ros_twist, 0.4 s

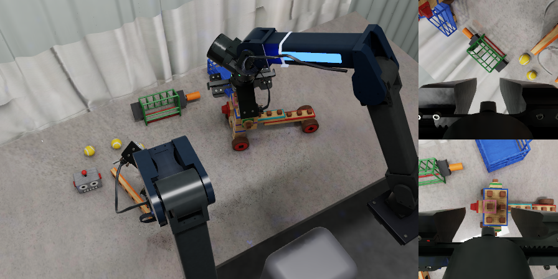R 457 -98 221, 40 -21 -89, -35 -93 6, 78. L 401 159 166, 80 -37 -47, -5 75 -66, 32. Camera -169 354 1037, 51 -29 -81, -51 -86 -1

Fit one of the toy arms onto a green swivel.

right_twist: {linear: {x: 0.032, y: -0.044, z: 0.028}, angular: {x: 0.23, y: 0.46, z: -0.03}}
right_gripper: {position: 0.078}
left_twist: {linear: {x: 0.021, y: 0.081, z: -0.106}, angular: {x: 0.65, y: -0.11, z: 0.17}}
left_gripper: {position: 0.032}
